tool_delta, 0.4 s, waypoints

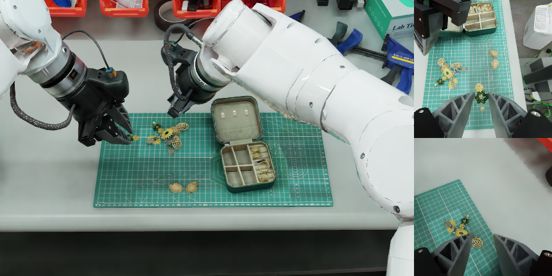R -47 755 620, -37 86 35, 52 -11 84, 26. L -143 729 516, 46 89 -4, -6 -2 -100, 17. Camera 850, 0 82 57, 100 0 0

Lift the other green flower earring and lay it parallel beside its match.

R504478526498501518503 L497506484497501509496
